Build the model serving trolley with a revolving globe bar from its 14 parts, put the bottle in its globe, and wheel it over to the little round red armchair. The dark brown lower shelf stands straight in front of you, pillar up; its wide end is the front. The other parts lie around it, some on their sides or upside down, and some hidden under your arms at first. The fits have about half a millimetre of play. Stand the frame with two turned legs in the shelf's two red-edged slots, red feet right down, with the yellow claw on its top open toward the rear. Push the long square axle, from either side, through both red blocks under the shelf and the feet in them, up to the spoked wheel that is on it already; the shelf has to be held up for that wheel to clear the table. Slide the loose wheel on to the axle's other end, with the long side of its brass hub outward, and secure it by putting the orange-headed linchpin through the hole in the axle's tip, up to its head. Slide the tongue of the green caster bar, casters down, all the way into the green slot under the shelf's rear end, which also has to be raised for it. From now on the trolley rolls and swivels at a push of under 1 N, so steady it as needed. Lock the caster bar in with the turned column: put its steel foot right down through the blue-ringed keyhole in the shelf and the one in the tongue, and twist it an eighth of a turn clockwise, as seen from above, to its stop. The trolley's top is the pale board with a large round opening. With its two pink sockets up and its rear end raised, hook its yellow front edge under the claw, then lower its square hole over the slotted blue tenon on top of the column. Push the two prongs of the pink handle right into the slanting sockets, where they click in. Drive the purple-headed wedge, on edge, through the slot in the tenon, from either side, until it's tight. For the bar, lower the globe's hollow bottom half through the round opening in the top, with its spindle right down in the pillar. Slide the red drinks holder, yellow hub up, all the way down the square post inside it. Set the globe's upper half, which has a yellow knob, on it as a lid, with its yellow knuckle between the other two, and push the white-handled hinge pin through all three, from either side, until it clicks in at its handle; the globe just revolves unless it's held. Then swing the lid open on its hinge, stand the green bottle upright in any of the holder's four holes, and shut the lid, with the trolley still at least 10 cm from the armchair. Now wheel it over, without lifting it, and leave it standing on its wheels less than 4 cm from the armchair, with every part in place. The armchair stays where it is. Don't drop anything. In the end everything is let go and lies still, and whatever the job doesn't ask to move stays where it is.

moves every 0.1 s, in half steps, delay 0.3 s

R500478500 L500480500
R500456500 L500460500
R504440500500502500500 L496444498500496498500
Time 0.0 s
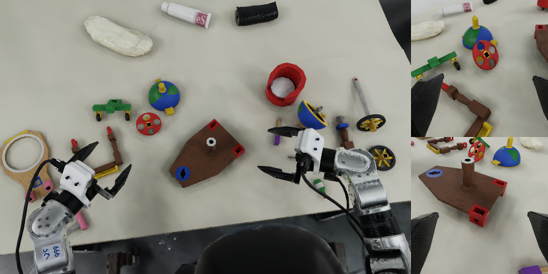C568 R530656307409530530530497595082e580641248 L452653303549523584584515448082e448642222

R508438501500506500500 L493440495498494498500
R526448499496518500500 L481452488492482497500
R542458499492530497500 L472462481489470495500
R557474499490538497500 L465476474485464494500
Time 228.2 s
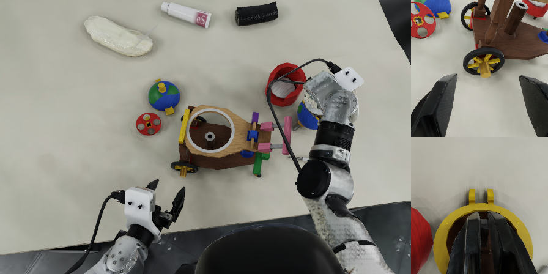C568 R568665336535591524555501417008e550625281 L481655289534539586594478473059e437623216

L439506557480470498508
L451508545482476498505
L459520544478472497508
L461522556476468499507
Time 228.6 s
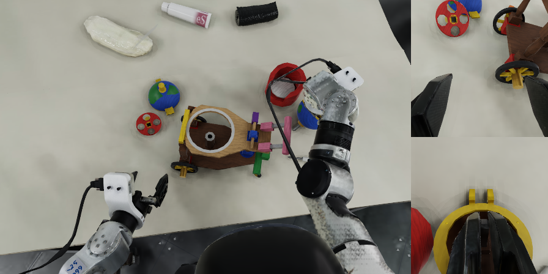C568 R568665336535591524555501417008e550625281 L471655296523546586596474489068e436621219

L471516545482476500500
L473528539476474501506
L476524548478470501506
L481514544482474500500e526534555
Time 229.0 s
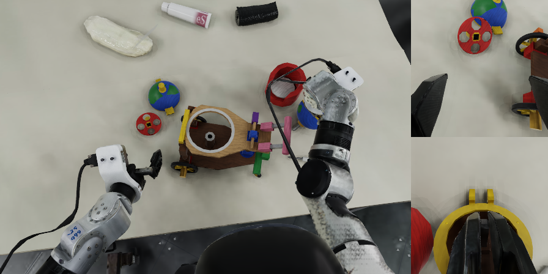C568 R568665336535591524555501417008e550625281 L466656306511553584596471506076e437625229

L478522530481474504500e529530544
L482514530485476504500
Re490498501 L482502536489476505500
Re490496501 L483506526490480503500
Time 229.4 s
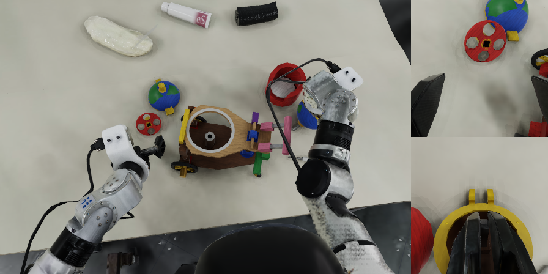C568 R568665336535591524555501417008e550625281 L466660314501563577593472522080e441630240

R504500498 L486508518490482501500
R506500499 L488506517492484501500e527516523
L488504517492484501500e528518521
R504500498 L484498518496484502500
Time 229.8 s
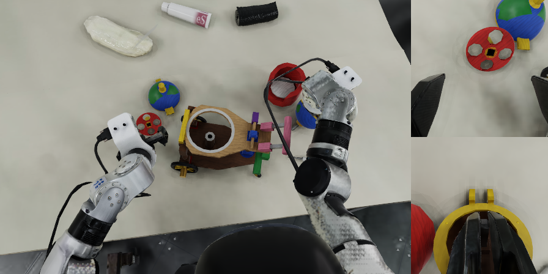C568 R567665337535591524556501417008e549624281 L466662319491569572591476534080e446634247

L478494520496484504500
L484496516496486502500
L485494510498490502500
L487494505e508506503
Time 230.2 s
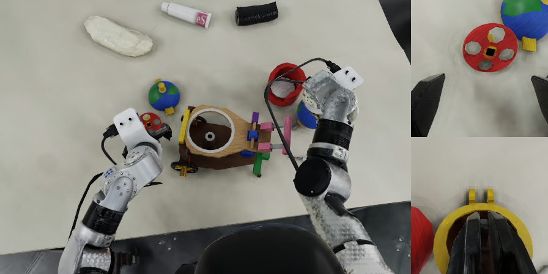C568 R568665336535590524555501417008e549624281 L467665321487573567588478541080e451637251

L487490505e504506500
L485488504
L483490504
L494492503
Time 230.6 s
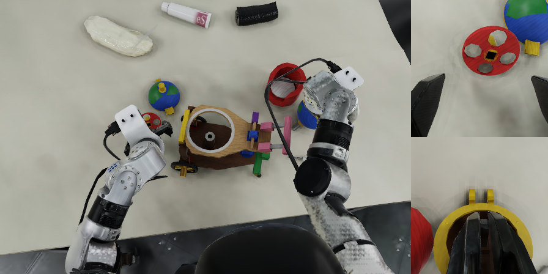C568 R568665336535590524555501417008e549624281 L467665322484574565587480545080e453637253

L496494504
L498496502
hold
hold
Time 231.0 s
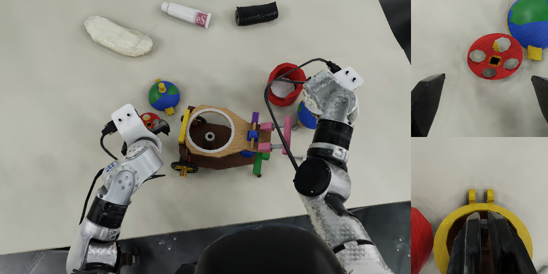C568 R568665336535591524555501417008e549624281 L465664322482574565586480546080e453637252

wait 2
R502482500502496498494 L502512514
R506464501504492498494 L503524529
R510464503513482495494 L498534532
R505474505521470494494 L495538528
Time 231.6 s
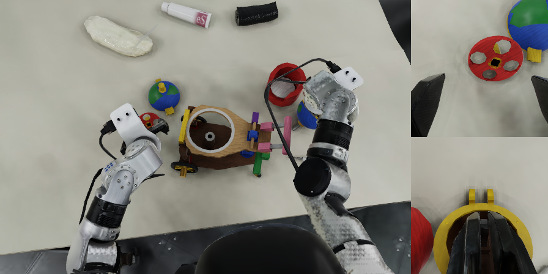C568 R568665336535590524556501417008e549624281 L465664323483574566586479546080e453637253

R507476507525464491494 L493532521
R501474510527460491494 L494526517
R497470512527460491494 L495516509
R497470510527460491494 L498508504
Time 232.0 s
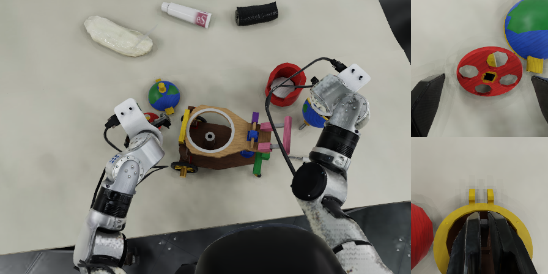C568 R570661336534587534564505424008e549628280 L465669328483574566586478546080e456637256

R497466510527462491494
R495466507527460491494
R491464507525460491494 L502502500500502502491
R489464507525460493494 L502502500500502502491
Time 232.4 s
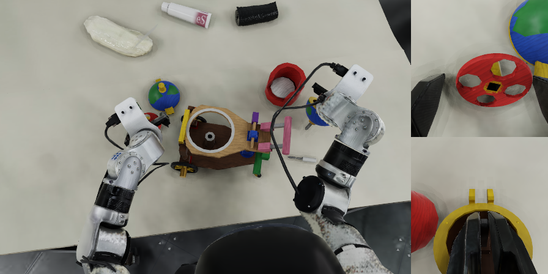C568 R571658337528579554580511442008e552634276 L464671330483574565586479547080e457636257

R485462506525460493494 L502500500500500502460
R485462504525462493494 L500500500500500500460
R481458504527462495494e566502467 L500500500500500500460
R479458504527462495494e568496466 L500500500500500500460
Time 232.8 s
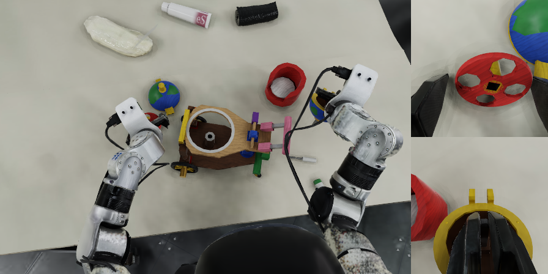C568 R570652338518569570592514464008e559637272 L465671330483574565586479546067e457636257

R473452503527462497494 L498500500500500500460
R466448502527460497494
R468442498527464497494
R468438496527464497494
